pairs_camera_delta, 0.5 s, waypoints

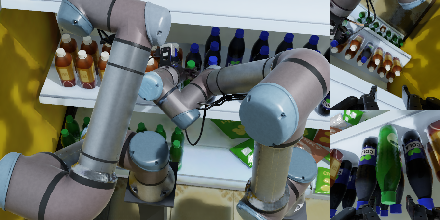R 75 -147 1410, 39 -28 88, -88 -38 27, 54. L -190 -261 1104, -22 15 96, -89 38 -27, 45. Camera 1792, 0 -57 -82

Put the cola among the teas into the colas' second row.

R: position x=-63 y=-45 z=+11 rotation rx=-0.4 ry=-3.1 rz=-4.2 grip=-1 | L: position x=+0 y=+0 z=+0 grip=+1
